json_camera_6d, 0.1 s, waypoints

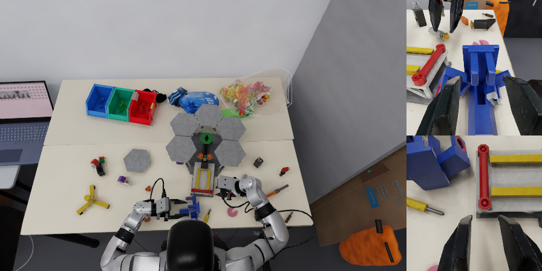R 60 224 1044, -72 27 64, 9 -87 48, 25. L -72 285 1008, 97 4 25, 9 88 -46, 40. Camera 1102, 1 -47 -88
{"right": {"position": [0.060, 0.224, 1.044], "rotation": [-0.690, -0.400, -0.604, 0.090, -0.875, 0.476], "gripper": 0.025}, "left": {"position": [-0.072, 0.285, 1.008], "rotation": [0.238, -0.471, -0.850, 0.087, 0.882, -0.464], "gripper": 0.040}}

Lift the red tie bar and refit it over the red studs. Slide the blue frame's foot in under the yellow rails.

{"right": {"position": [0.048, 0.228, 1.055], "rotation": [-0.693, -0.396, -0.603, 0.096, -0.879, 0.467], "gripper": 0.024}, "left": {"position": [-0.057, 0.285, 1.012], "rotation": [0.249, -0.464, -0.850, 0.081, 0.885, -0.459], "gripper": 0.039}}
